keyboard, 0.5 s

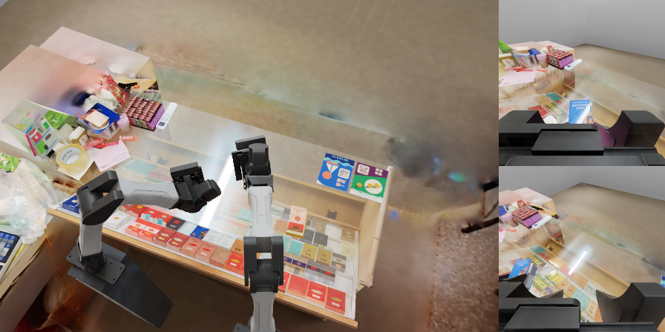R -4 1087 646, -20 60 78, 97 1 24, 67. L -220 1166 643, -23 38 90, 97 -3 25, 49. Camera 1223, 0 86 52, 100 0 0

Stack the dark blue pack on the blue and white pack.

R> f2 x1 L> a1 f7 s1 j1 z22
